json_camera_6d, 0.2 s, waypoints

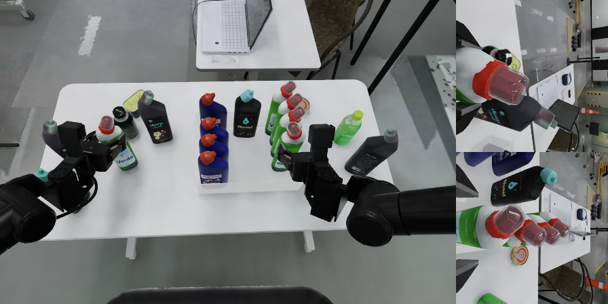R 186 -12 747, -6 -48 87, 100 -4 5, 77. L -325 -45 778, 15 -57 81, 98 17 -7, 61. Camera 851, 2 -47 -88
{"right": {"position": [0.186, -0.012, 0.747], "rotation": [-0.015, -0.875, -0.484, 0.998, -0.044, 0.048], "gripper": 0.077}, "left": {"position": [-0.325, -0.045, 0.778], "rotation": [0.099, -0.805, -0.586, 0.984, 0.168, -0.065], "gripper": 0.061}}

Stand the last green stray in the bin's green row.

{"right": {"position": [0.186, -0.012, 0.747], "rotation": [-0.015, -0.875, -0.484, 0.998, -0.043, 0.047], "gripper": 0.077}, "left": {"position": [-0.310, -0.040, 0.762], "rotation": [0.095, -0.793, -0.602, 0.983, 0.168, -0.067], "gripper": 0.020}}
